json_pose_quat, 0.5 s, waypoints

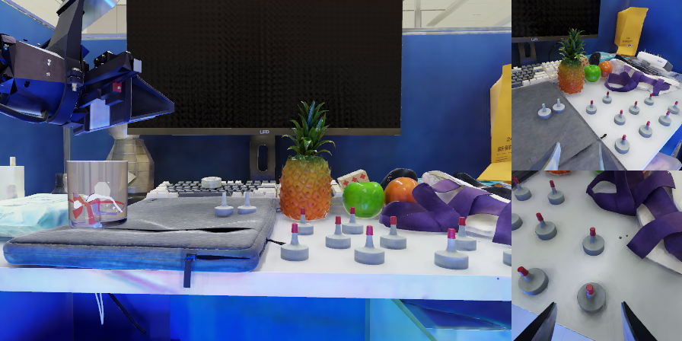R 347 -315 54, 82 28 -50, 31 -95 -1, 51. L 365 90 168, 74 -67 -10, -66 -74 10, 32. Camera -25 -14 116, 100 -1 -3, -1 -100 0
{"right": {"position": [0.347, -0.315, 0.054], "rotation": [0.083, -0.855, -0.136, -0.494], "gripper": 0.051}, "left": {"position": [0.365, 0.090, 0.168], "rotation": [0.274, 0.705, -0.230, 0.613], "gripper": 0.032}}

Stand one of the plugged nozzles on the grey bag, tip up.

{"right": {"position": [0.346, -0.314, 0.054], "rotation": [0.086, -0.853, -0.142, -0.495], "gripper": 0.050}, "left": {"position": [0.414, 0.002, 0.155], "rotation": [0.414, 0.595, -0.435, 0.534], "gripper": 0.022}}
